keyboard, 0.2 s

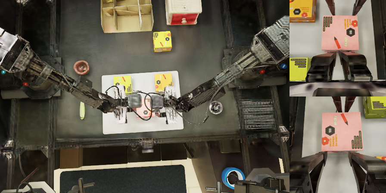R 53 939 138, -56 83 -2, -4 0 100, 40. L -45 939 146, 57 82 4, 7 0 -100, 4. Camera 1002, 0 98 20, 100 0 0

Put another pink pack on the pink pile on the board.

R> a1 f6 s1 x1 L> a2 f7 s1 x1
